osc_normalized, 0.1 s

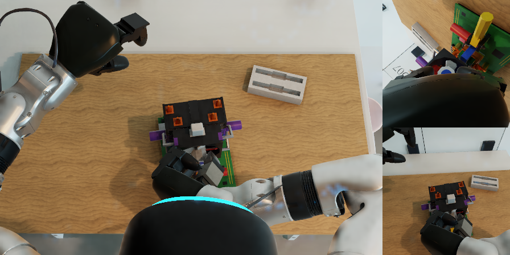R 253 13 107, 79 -30 -54, -17 73 -66, 31, tips -31 64 136, -30 102 127, -56 40 57. L 379 129 226, 41 -39 -82, 56 -60 57, 27, tips 2 65 132, 5 100 134, 43 42 57. Camera 0 0 859, 38 4 -92, 9 -100 -1

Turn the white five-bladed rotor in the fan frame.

[0.000, 0.000, 0.000, 0.000, 0.000, 0.000, 0.19, 0.000, 0.000, 0.000, 0.000, 0.000, 0.000, 0.000, 0.000, 0.000, 0.000, 0.000, 0.000, 0.000, 0.000, 0.000, 0.30, 0.002, -0.006, 0.001, 0.000, 0.000, 0.000, 0.000, 0.000, 0.000]
